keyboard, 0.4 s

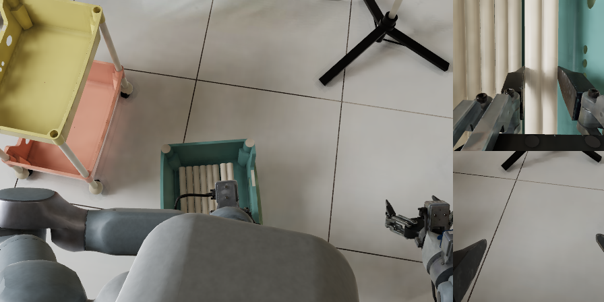R 400 1151 321, -6 60 80, 100 -1 8, 101. L 9 1235 309, 1 94 35, 100 -4 8, 30. Camera 1354, 0 94 35, 100 0 0

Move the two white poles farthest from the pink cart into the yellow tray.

L> a1 r51 w2 x30
